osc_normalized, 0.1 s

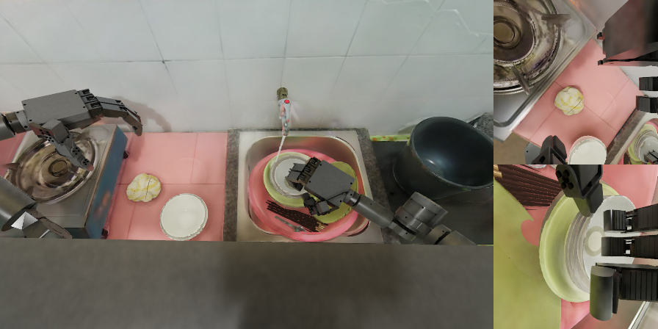R 356 -156 -1, 11 27 -96, -88 -42 -22, 12, tips -60 -79 125, -60 -95 120, -36 -111 119, -6 -90 64. L 383 372 211, -34 -10 -94, 87 -40 -27, 123, tips -62 50 146, -92 188 127, -71 215 121, -11 105 32. Base. Head 0 60. Camera 61 -2 700, 48 3 -87, 2 -100 -2

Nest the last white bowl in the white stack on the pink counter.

[0.002, 0.000, -0.008, 0.000, 0.000, 0.000, 0.89, -0.002, -0.013, -0.015, 0.005, 0.014, -0.016, 0.005, 0.015, -0.015, 0.000, 0.000, 0.000, 0.000, 0.000, 0.000, 0.000, 0.000, 0.000, -0.92, 0.000, 0.000, 0.000, 0.000, 0.000, 0.000, 0.000, 0.000, 0.000, 0.000, 0.000, 0.000, 0.000, 0.000, 0.000, 0.000, 0.000]
